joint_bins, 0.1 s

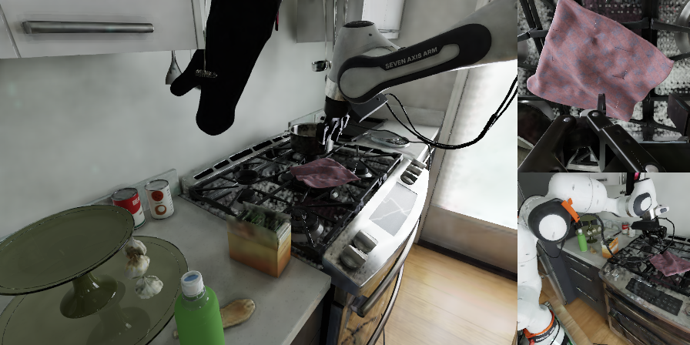R joints -29 18 21 -92 -16 125 -2, 708 -158 211, 26 -18 -95, 3 98 -18, 61. Camera 277 553 504, 66 -61 -44, -69 -72 -3

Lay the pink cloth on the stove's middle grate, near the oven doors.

128 128 128 128 128 128 128 179
